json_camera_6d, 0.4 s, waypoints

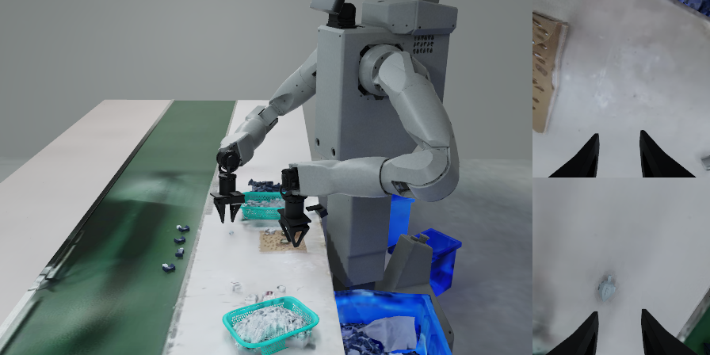R -133 143 2029, -1 98 21, -91 8 -41, 34. L 83 194 1806, 0 91 41, 39 38 -84, 32. Camera 886, 0 -94 -34
{"right": {"position": [-0.133, 0.143, 2.029], "rotation": [0.420, 0.194, -0.887, -0.908, 0.076, -0.413], "gripper": 0.034}, "left": {"position": [0.083, 0.194, 1.806], "rotation": [0.922, -0.157, 0.353, 0.387, 0.382, -0.840], "gripper": 0.032}}

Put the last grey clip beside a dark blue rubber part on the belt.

{"right": {"position": [-0.125, 0.160, 2.037], "rotation": [0.268, 0.120, -0.956, -0.963, 0.031, -0.267], "gripper": 0.034}, "left": {"position": [0.083, 0.194, 1.806], "rotation": [0.922, -0.157, 0.353, 0.387, 0.381, -0.840], "gripper": 0.031}}
